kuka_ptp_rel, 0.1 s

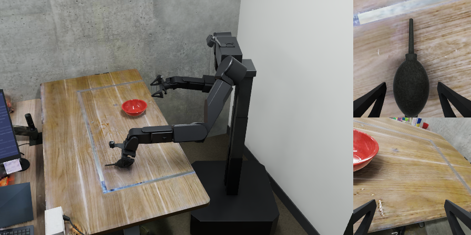R joints 3 12 4 -105 6 3 33, 561 -234 71, 93 0 -36, 11 -95 31, 99. L joints 37 -33 -13 56 34 -3 -71, 670 451 41, 36 4 -93, 11 -99 0, 75. Torso joints 20. Base. Camera 404 1797 1234, 0 -83 -56, -100 0 0

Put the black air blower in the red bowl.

L: PTP_REL {A1 0.00, A2 0.09, A3 -0.12, A4 -0.68, A5 0.00, A6 -0.21, A7 0.43}
L: GRIP(71.2)
